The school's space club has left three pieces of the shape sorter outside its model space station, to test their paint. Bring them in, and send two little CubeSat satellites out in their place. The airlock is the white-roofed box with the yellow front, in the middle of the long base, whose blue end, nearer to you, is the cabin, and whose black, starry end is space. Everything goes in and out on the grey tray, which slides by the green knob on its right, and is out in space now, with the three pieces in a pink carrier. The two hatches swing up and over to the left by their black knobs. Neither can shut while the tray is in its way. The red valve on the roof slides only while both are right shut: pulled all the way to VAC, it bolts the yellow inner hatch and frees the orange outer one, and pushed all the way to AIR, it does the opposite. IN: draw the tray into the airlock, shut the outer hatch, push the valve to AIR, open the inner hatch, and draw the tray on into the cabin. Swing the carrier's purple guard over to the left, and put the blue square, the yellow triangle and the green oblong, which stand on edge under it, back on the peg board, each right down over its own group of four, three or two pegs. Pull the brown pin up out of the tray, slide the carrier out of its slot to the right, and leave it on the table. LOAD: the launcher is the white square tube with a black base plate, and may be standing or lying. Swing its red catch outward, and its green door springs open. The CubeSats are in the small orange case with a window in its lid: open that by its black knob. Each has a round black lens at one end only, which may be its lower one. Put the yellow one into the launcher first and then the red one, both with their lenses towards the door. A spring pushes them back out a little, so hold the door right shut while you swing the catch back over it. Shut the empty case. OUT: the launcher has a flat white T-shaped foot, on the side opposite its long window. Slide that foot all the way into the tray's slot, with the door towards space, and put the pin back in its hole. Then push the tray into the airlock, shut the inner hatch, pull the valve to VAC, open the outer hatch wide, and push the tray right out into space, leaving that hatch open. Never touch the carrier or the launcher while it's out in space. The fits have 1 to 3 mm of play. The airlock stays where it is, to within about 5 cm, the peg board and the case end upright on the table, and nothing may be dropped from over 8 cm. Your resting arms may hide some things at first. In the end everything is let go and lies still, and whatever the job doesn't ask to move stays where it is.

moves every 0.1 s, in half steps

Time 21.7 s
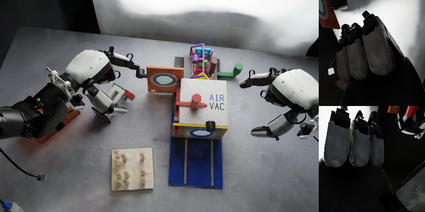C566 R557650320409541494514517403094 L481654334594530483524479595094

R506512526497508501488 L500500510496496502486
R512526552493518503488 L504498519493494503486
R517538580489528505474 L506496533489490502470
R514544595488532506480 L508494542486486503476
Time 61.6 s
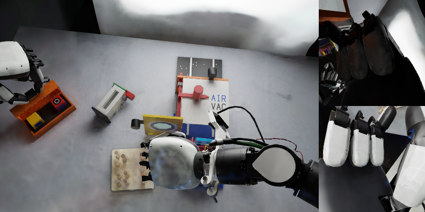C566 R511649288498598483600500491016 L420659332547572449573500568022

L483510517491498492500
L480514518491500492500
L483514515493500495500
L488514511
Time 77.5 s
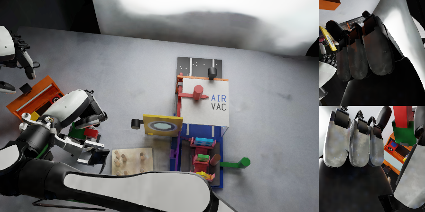C566 R462661307489599503480500402035 L415652337551567446573500569037

R507510500
R504506501
R503504499500498500466
R503504499500498500466
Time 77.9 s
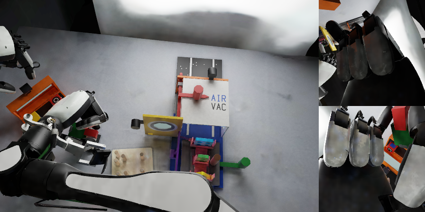C566 R462661307489599502480500402022 L415652337551567446573500569037

R502504501500500500480
R502502501500500500487
R503502499500500500487
R501502498500500500487
R504504501502500511490
R504508501505500525490
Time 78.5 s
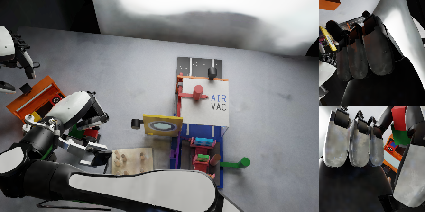C566 R462661307487599503480501402016 L415652337551567446573500569037

R509508501507500532490
R509508501504498532490
R510508500504498532490
R510508500504498532490
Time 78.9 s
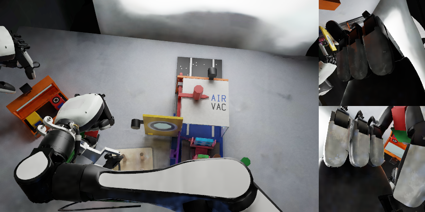C566 R462662308465593509479501402016 L415652337551567446573500569037

R513508499506498531490
R512508501506498531490
R511510498506498531490
R511510498506498531490
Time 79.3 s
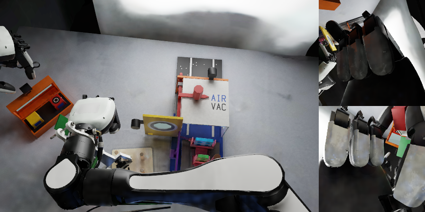C566 R462663308443581513479502402016 L415652337551567446573500569037

R511510498504498529490
R511510498504498529490
R511508498502498518490
R509506497
